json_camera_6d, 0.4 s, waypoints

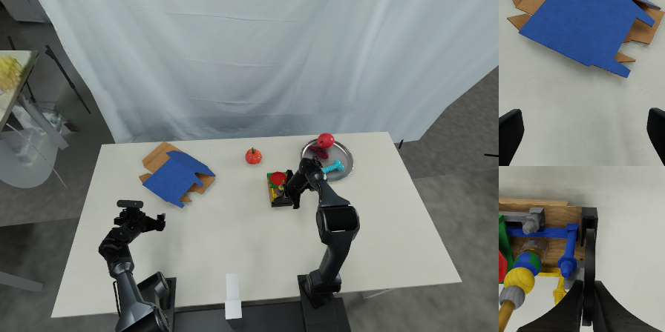R 149 127 1072, -28 55 79, 9 83 -55, 7. L -357 175 929, 4 -15 99, 100 9 -3, 96. Camera 1054, 3 -56 -83
{"right": {"position": [0.149, 0.127, 1.072], "rotation": [0.955, 0.085, 0.283, 0.088, 0.832, -0.548], "gripper": 0.007}, "left": {"position": [-0.357, 0.175, 0.929], "rotation": [0.082, -0.985, -0.149, 0.996, 0.086, -0.026], "gripper": 0.096}}

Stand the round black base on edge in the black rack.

{"right": {"position": [0.149, 0.130, 1.077], "rotation": [0.956, 0.085, 0.279, 0.086, 0.831, -0.550], "gripper": 0.000}, "left": {"position": [-0.357, 0.175, 0.929], "rotation": [0.084, -0.985, -0.148, 0.996, 0.088, -0.025], "gripper": 0.097}}
